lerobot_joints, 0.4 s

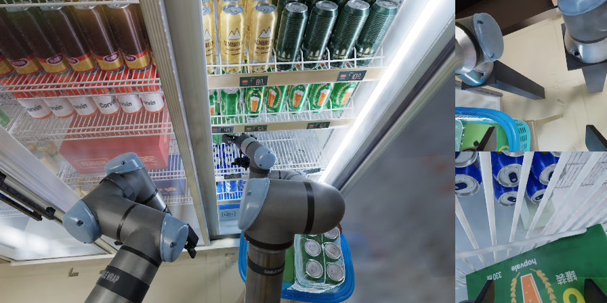R joints 85 -48 99 -199 -65 182, 807 -31 42, 80 35 -49, -25 93 26, 88. L joints 69 -112 116 -75 -118 171, 234 131 190, -44 -33 -84, 5 92 -39, 87. Camera 73 2 890, 60 0 -80, -1 -100 0
{"right_j1.pos": 85.5, "right_j2.pos": -48.0, "right_j3.pos": 99.0, "right_j4.pos": -199.0, "right_j5.pos": -65.4, "right_j6.pos": 182.3, "right_grip.pos": 100, "left_j1.pos": 69.1, "left_j2.pos": -112.2, "left_j3.pos": 115.8, "left_j4.pos": -74.7, "left_j5.pos": -117.6, "left_j6.pos": 171.5, "left_grip.pos": 100}

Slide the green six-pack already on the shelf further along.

{"right_j1.pos": 85.6, "right_j2.pos": -46.8, "right_j3.pos": 96.1, "right_j4.pos": -197.1, "right_j5.pos": -64.4, "right_j6.pos": 181.6, "right_grip.pos": 100, "left_j1.pos": 69.0, "left_j2.pos": -112.1, "left_j3.pos": 117.0, "left_j4.pos": -75.3, "left_j5.pos": -118.7, "left_j6.pos": 175.0, "left_grip.pos": 100}
